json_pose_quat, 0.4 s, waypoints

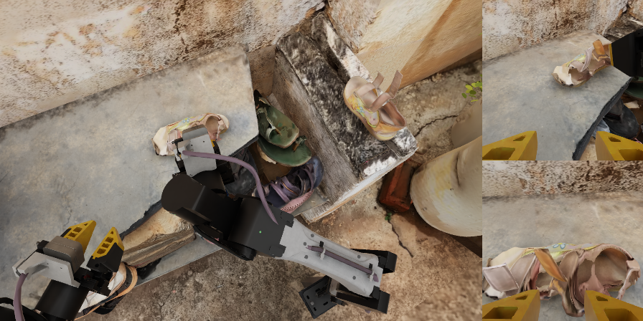R 406 -42 92, 92 -17 -36, -18 -98 1, 25. L 331 167 129, 69 -69 -21, -70 -71 1, 35. Camera 147 -12 650, 32 -16 -93, -48 -87 -2
{"right": {"position": [0.406, -0.042, 0.092], "rotation": [0.053, 0.821, -0.071, 0.564], "gripper": 0.025}, "left": {"position": [0.331, 0.167, 0.129], "rotation": [0.242, 0.721, -0.293, 0.579], "gripper": 0.035}}

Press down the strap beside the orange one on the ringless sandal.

{"right": {"position": [0.415, -0.006, 0.091], "rotation": [0.192, 0.811, -0.026, 0.552], "gripper": 0.040}, "left": {"rotation": [0.241, 0.722, -0.295, 0.578], "gripper": 0.034}}
